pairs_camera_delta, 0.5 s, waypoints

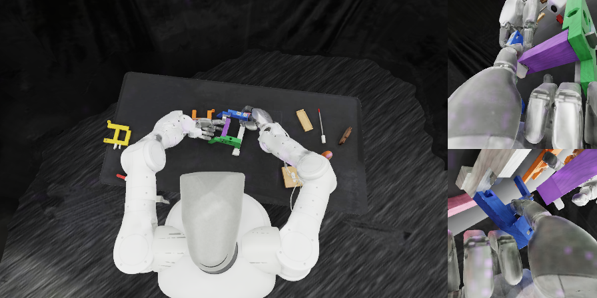R 80 -153 1330, -72 -4 69, -32 91 -28, 9, tips -39 -86 194, -40 -102 194, -24 -78 98, -3 -82 92, 18 -87 80. L -6 -101 1294, 100 9 0, -3 37 93, 56, tips -51 61 200, -51 129 200, -25 75 101, -5 78 96, 15 80 86. Camera 1288, -1 -30 -96

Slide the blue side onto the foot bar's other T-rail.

R: grip=-9 thumb thumb_x=+0 thumb_y=+1 thumb_z=+0 ring ring_x=+0 ring_y=+0 ring_z=+0 | L: position x=+14 y=+1 z=+0 rotation rx=-0.1 ry=-0.1 rz=-0.1 grip=-1 index index_x=+0 index_y=+0 index_z=+0 little little_x=+0 little_y=+0 little_z=+0
